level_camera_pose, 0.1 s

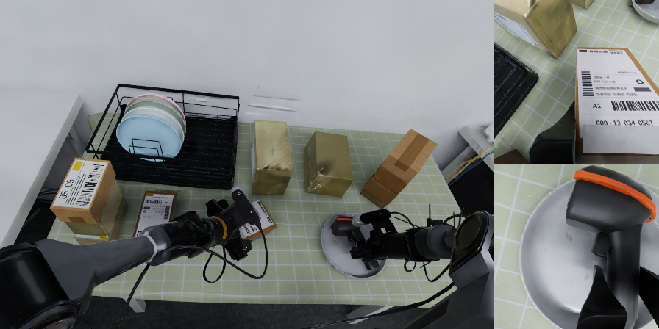R 394 734 307, -10 94 31, 96 0 29, 40. L 47 657 313, 41 80 44, 53 18 -83, 78. Camera 765, 8 79 61, 99 -11 0
R599684327490594531596500529040 L512664328541580544553518417078

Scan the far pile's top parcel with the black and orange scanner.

R598679327490594531595500530000 L512664328541580544553518417038
